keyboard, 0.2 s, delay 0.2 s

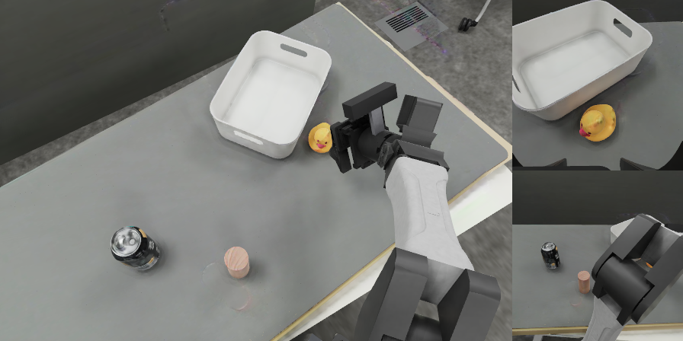R 182 663 361, -40 63 67, 86 1 50, 61. Camera 759, 0 91 42, 100 1 0

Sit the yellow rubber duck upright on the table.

-
